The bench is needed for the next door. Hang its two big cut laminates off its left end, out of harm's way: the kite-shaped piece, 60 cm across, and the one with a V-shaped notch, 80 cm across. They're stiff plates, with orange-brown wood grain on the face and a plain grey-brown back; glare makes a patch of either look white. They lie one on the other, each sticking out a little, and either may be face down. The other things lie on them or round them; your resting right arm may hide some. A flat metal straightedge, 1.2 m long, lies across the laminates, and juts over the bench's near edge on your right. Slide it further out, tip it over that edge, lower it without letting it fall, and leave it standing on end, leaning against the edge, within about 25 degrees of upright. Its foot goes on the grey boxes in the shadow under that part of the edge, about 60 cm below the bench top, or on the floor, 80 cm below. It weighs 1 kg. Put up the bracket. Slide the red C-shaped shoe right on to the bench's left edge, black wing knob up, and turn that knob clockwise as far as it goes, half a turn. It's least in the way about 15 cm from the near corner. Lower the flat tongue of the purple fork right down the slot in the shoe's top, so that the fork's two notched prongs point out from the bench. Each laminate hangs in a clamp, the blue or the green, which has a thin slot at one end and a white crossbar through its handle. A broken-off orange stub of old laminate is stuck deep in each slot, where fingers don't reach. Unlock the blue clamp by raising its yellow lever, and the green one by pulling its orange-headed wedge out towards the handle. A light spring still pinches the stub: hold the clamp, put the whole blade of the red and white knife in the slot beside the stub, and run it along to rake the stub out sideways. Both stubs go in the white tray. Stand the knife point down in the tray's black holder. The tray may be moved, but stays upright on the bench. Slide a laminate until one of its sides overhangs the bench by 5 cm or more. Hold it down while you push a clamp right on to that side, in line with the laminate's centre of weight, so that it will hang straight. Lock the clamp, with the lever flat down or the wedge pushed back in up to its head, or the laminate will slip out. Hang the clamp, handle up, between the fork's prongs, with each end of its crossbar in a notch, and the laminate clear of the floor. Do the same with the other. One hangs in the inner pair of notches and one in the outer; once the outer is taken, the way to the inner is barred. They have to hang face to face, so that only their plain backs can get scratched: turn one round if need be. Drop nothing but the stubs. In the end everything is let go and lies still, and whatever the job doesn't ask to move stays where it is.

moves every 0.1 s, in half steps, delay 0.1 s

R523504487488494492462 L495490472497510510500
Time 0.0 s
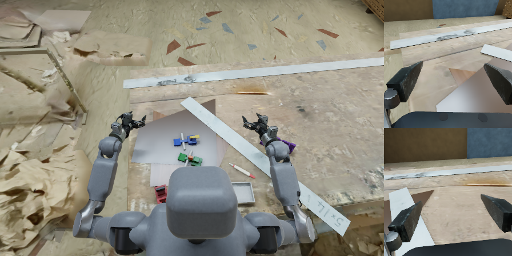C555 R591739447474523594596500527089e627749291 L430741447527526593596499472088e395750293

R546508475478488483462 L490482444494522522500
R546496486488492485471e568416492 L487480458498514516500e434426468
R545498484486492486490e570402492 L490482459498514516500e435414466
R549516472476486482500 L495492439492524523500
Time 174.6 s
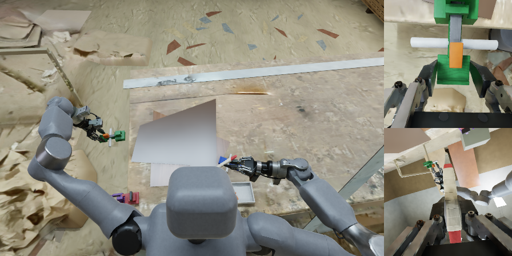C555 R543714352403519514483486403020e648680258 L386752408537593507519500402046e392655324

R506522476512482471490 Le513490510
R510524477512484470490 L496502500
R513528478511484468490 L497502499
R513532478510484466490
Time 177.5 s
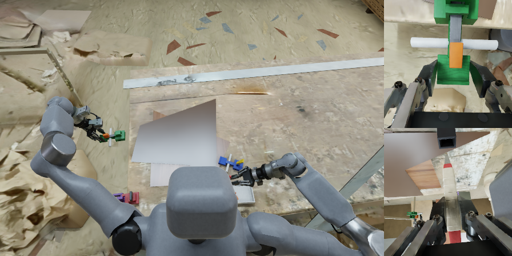C555 R550741341423563498505503400020e649680263 L386752409537593507519500402046e394653326

R501538497
R501538497
R502538499
R502538499
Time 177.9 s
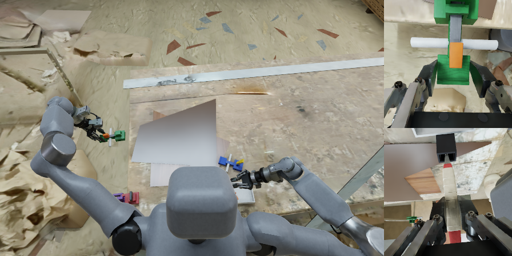C555 R550749341423564498505503400020e649679264 L386752409537593507519500402046e394653326

R500522500
R500520500
R501522502
R502524499
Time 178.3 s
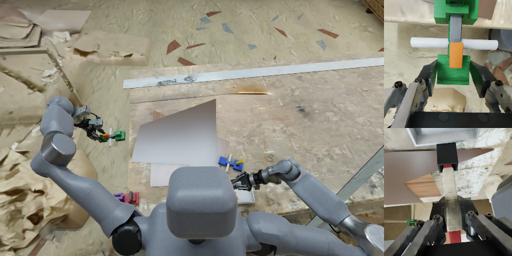C555 R550754341423563498505503400020e649679265 L386752409537593507519500402046e394653326

R502514499
R502510499
R501512502
R501516502
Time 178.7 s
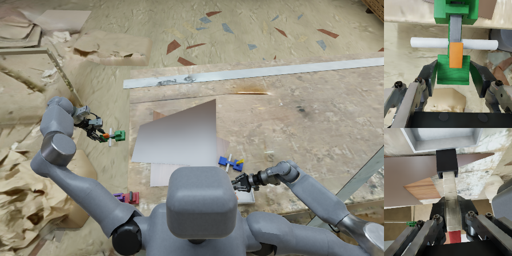C555 R550756340423563498505502400020e650680266 L386752409537593507519500402046e394653326

R501516502
R502516499
R502508499
hold
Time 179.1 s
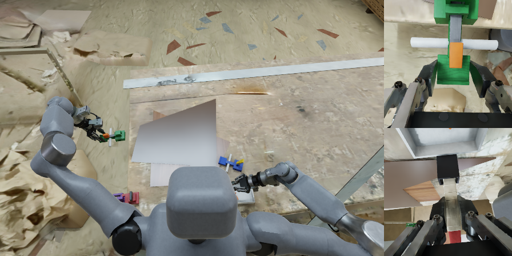C555 R550759340423563498505502400020e650680267 L386752409537593507519500402046e394653326

hold
hold
hold
R501500502500500500525
R501500502500500500525
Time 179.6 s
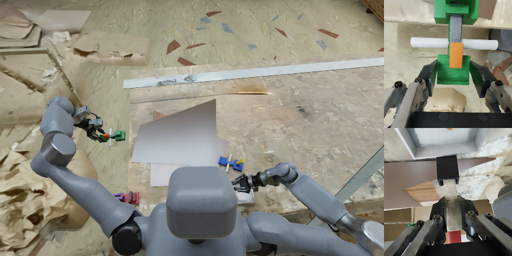C555 R550759340423563498505502400022e650680267 L386752409537593507519500402046e394653326

R500500500500500500521
R500500500500500500507
hold
hold
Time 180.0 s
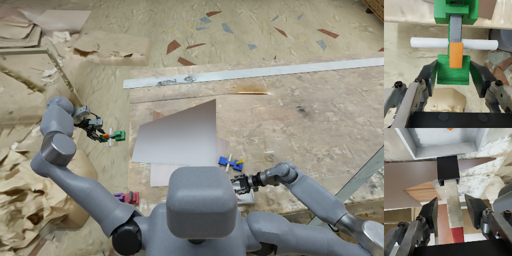C555 R550759341423563498505502400043e649679266 L386752409537593507519500402046e394653326

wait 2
R534472504
R569442505
R565444534500514506540
R542456550497524514540
R523470553492528518532
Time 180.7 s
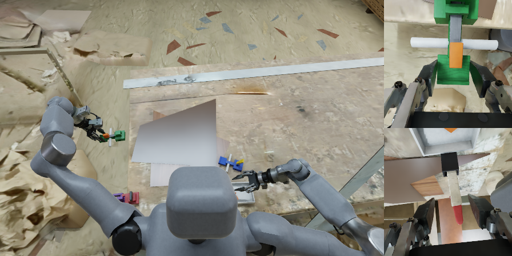C555 R560749345419558502498500400073e648677262 L386752409537593507519500402046e394653326

R514476557491530521514
R510480552490528519500
R508486542491524516500
R505488535494520513500
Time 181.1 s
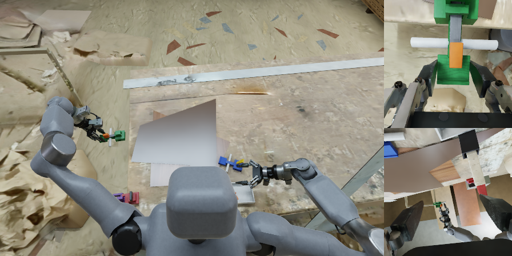C555 R561743355413547516478493403086e648677261 L386752409537593507519500402046e394653326

R505496517496510506500
R505496513498508505500
R505494517496510506500
R505494517496510506500
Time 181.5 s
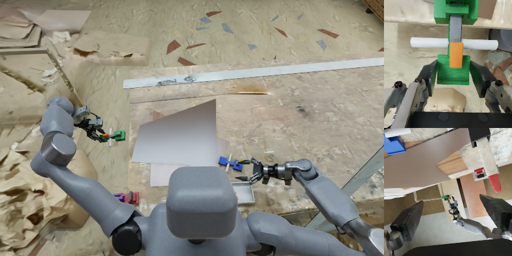C555 R562742359412543521472489405086e648677261 L386752409537593507519500402046e394653326

R504496516496508506500
R503496514498508505500
R501496514498508505500e499490503
R503496512498508505500e499490503
